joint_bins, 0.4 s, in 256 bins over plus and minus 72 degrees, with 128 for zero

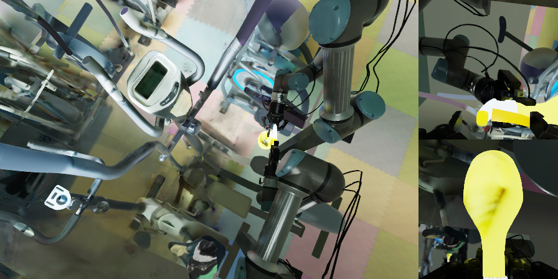R joints 57 -51 143 -123 -56 -162, 251 -210 914, -29 86 -42, -95 -32 0, 30. L joints 2 -9 117 -289 -74 -96, 231 -161 969, 32 -95 1, -10 -4 -99, 88. Camera 410 191 2052, 10 -20 -97, -89 -45 0

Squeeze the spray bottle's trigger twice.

128 128 128 128 128 128 1 128 128 127 129 128 128 255
